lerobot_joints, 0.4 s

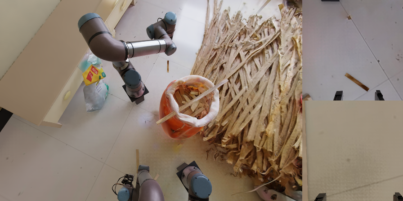R joints 230 -48 129 -169 -87 125, -424 -227 127, 1 -6 -100, -28 96 -6, 87. L joints 89 -100 130 -119 -90 -1, 364 515 421, -1 0 -100, 0 100 0, 46. Camera -113 -28 1490, 14 22 -97, 85 -53 0
{"right_j1.pos": 230.3, "right_j2.pos": -48.1, "right_j3.pos": 129.5, "right_j4.pos": -169.0, "right_j5.pos": -87.1, "right_j6.pos": 125.0, "right_grip.pos": 100, "left_j1.pos": 88.7, "left_j2.pos": -100.2, "left_j3.pos": 130.2, "left_j4.pos": -119.2, "left_j5.pos": -90.0, "left_j6.pos": -0.6, "left_grip.pos": 52}

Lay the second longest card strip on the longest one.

{"right_j1.pos": 243.9, "right_j2.pos": -31.8, "right_j3.pos": 132.3, "right_j4.pos": -190.3, "right_j5.pos": -89.3, "right_j6.pos": 136.2, "right_grip.pos": 100, "left_j1.pos": 88.7, "left_j2.pos": -100.2, "left_j3.pos": 130.2, "left_j4.pos": -119.2, "left_j5.pos": -90.0, "left_j6.pos": -0.6, "left_grip.pos": 53}
